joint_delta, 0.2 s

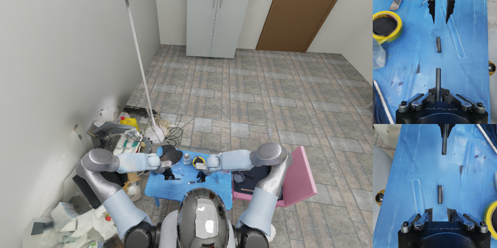R joints -126 -66 66 109 77 -24 -15, 375 -44 64, -1 26 -96, 100 4 0, 28. L joints 125 48 -59 -108 -63 11 24, 383 123 60, -1 -42 -91, -100 2 0, 11. Camera -46 48 1253, 62 0 -79, 2 -100 2

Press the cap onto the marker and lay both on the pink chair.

R498474494490518509511501 L499502501507507493511489
